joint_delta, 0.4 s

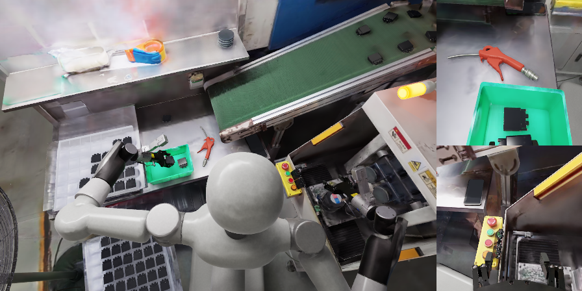R joints -71 31 83 -127 50 34 54, 252 -433 243, 76 29 -58, 37 -93 2, 69. L joints -86 87 107 -95 -47 10 -51, 385 333 92, 27 -57 -77, -90 -43 0, 55. Camera -117 42 1224, 47 3 -88, 5 -100 -1

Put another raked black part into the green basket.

L484503518500504495491459
